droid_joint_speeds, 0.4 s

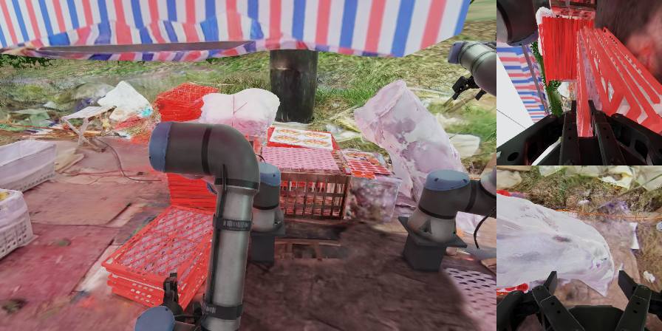R joints -110 -66 -105 -70 100 -18, 372 -537 618, 50 0 -87, 0 -100 0, 87. L joints 83 -145 -93 -120 69 268, -288 574 158, 97 25 -4, -4 -1 -100, 19. Camera -866 293 791, 92 8 -39, 9 -100 0

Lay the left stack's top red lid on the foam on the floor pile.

[0.00, 0.00, 0.00, 0.00, 0.00, 0.00, 0.00, -0.01, 0.35, -0.26, 0.40, 0.01, -0.16, 0.69]
